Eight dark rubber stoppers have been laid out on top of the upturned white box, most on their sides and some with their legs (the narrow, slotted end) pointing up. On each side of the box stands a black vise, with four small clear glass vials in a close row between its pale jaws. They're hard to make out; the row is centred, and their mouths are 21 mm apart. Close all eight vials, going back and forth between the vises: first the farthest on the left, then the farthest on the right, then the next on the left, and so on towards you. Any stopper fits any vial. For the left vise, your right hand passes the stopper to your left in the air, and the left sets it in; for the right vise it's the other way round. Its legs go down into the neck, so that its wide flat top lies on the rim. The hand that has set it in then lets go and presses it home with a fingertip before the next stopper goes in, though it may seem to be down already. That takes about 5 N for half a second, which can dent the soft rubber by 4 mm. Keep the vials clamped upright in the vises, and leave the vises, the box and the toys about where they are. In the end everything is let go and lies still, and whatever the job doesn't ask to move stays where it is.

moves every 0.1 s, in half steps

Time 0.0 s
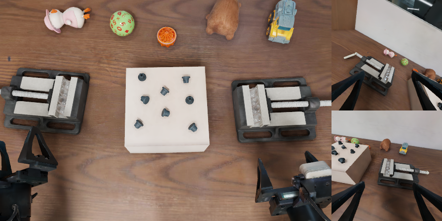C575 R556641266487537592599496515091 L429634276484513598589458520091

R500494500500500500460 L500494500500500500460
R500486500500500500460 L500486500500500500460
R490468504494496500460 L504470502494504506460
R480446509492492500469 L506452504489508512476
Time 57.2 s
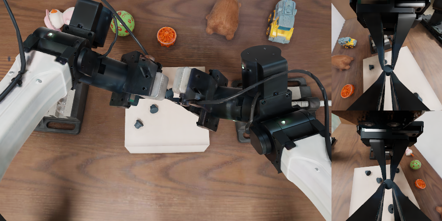C575 R499632295417548528525486596015 L499636294581558490477516404010

R500498500500500500495
R500496500500500500507
hold
hold
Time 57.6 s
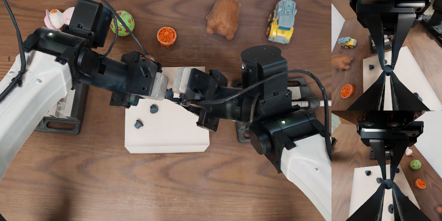C575 R499633295417548528525487596015 L499636294581558490477516404010

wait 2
R500496502
R500496502
R500496502
R500496502
R500496502
R500496502
R500496502
R500496502
R500496502 L500500500502500500514
R500496502 L500500500502500500512
R500496502 L500498500500500500505
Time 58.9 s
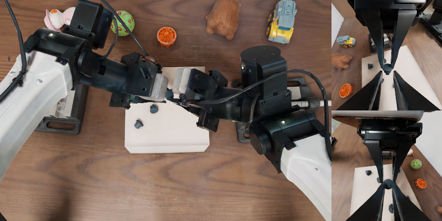C575 R499633295417549528525487596015 L498637294580559490477515404022

R500496502 L502494500
R500496502 L504494500
R498496502 L504494502
R500496502 L502494500
L502494500
R502496500 L498494502
R504494498 L494496504
R520492499496508498500 L474494505500494498500
R534488500490514496500 L454494506500488498500
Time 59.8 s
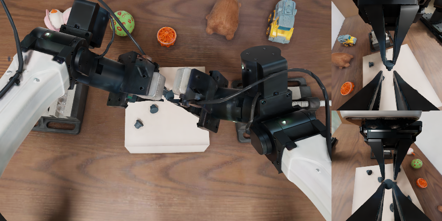C575 R500633294418550527525489596015 L496638295580559491479515403022

R562492511478536491500 L424490499498472500500
R583500526469554485500 L404480488496460500500
R606514539455578478500 L383460483496442500506
R624524548449596474500 L367458482494428502506
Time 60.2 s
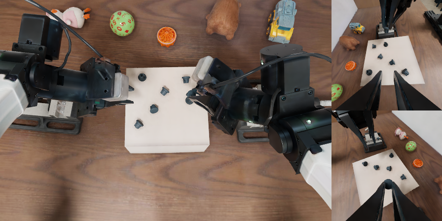C575 R513634296432564536550504587015 L479636293580559509502512401025

R638532554447610470500 L357464480488418501500
R646534554449618468500 L355470478484414499500
R646538554455616466500 L371476480482420497500
R644552550459614466500 L385482483484428495500
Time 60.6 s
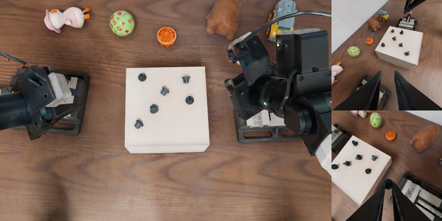C575 R533637303467583544588511546015 L455631290570560539545506411027

R626572538469594471500 L418488488488446495500
R609580529477578475500 L442492489490460498500
R581582516485552481500 L470496493494478498500
R558576511491532488500 L484498495498488500500
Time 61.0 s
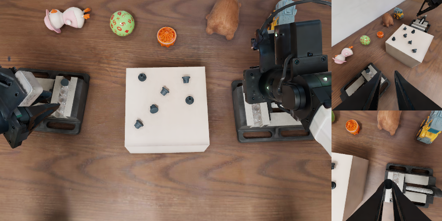C575 R546646309491590543599504513015 L447630289563560549561501421027

R538564498492518492500 L494500496498494500500
R527564483488512493500 L496498496
R519556481488508495500 L496498496
R517550481488506495500 L498498496
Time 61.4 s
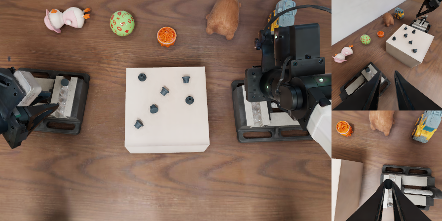C575 R548649310494590544600502509015 L446630289562560550562501422027

R515546481488506495500 L498498496
R515544483490506496500
R515542483490506496500
R515542481488504495500
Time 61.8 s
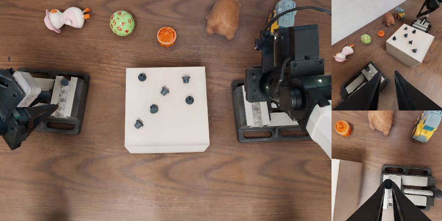C575 R549650310495590544600502508015 L446629289561561550563501422027

R515542481488504495500
R513534485490504498500
R508518492
R504506498
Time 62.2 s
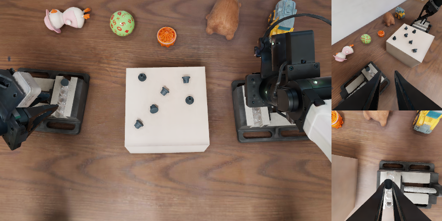C575 R550654308496592540600501506015 L446629289561561550563501422027

hold
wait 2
R502506500
R504512500
R504516498500502500500
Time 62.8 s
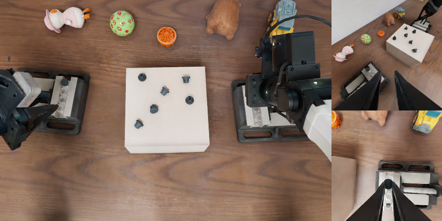C575 R551656308497591540600501506015 L446629289561561550563501422027

R504518498
R504518498
R504512498
R502506498
